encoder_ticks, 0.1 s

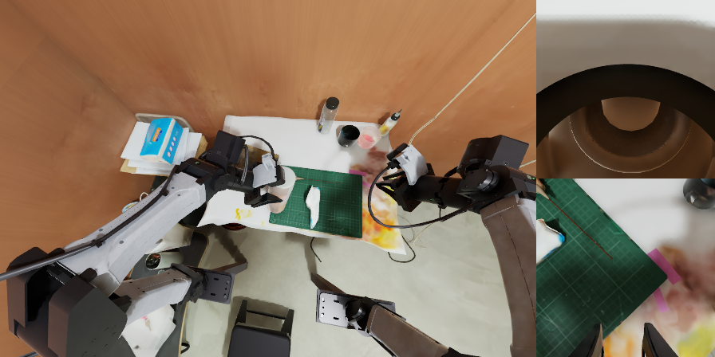R joints -20 89 71 -57 -31 -61, 335 -256 160, 38 42 -82, 72 -69 -2, 25. L joints -16 89 57 -33 45 49, 289 23 136, 9 -76 -64, -97 -20 10, 61. Camera 133 -13 643, 34 12 -93, 15 -99 -7
1826,3060,2855,1403,1690,1351,25,1863,3056,2693,1674,2558,2604,61

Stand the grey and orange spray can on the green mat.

1826,3060,2855,1403,1690,1351,25,1851,3081,2672,1813,2619,2594,21
